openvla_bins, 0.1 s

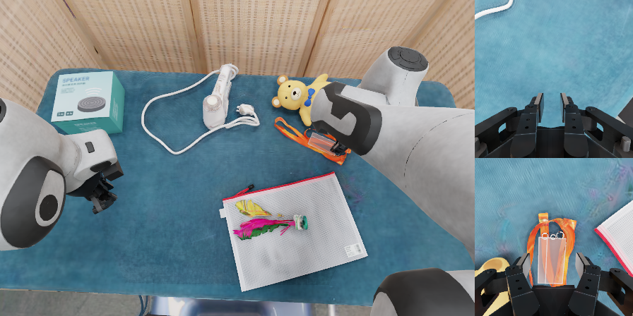R 293 -54 759, -1 37 93, -42 84 -34, 58. L -294 77 594, 0 37 93, 48 81 -32, 22. Camera 754, 0 -36 -93

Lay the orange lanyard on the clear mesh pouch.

128 128 130 128 129 129 173 128 128 128 128 128 128 77
